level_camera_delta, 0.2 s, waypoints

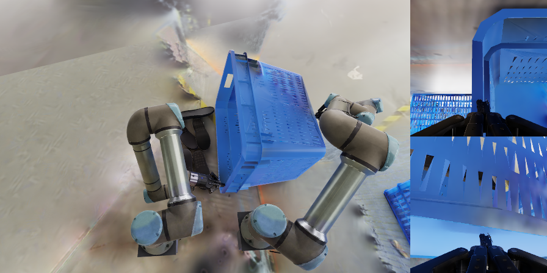R 627 1078 792, -68 67 29, 3 -37 93, 1. L 91 1279 447, 90 43 -3, 2 2 100, 2. Camera 1458, -1 85 52, 100 1 0

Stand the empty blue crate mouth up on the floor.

R508509500501501502499 L504499500500500500501
